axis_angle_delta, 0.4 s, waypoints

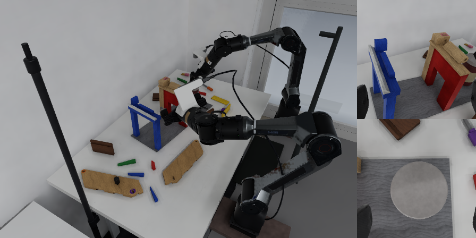R 412 -178 164, 49 -9 -87, -18 -98 0, 88. L 312 205 292, 77 -57 -29, -54 -82 20, 88. Camera -27 787 775, 38 -68 -63, -87 -49 0

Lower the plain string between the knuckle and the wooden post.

right position: 1.3 0.1 -2.2; rotation: 0.03 -0.70 0.71 0.6
left position: -0.3 -0.4 0.2; rotation: -0.28 0.20 -0.94 1.6
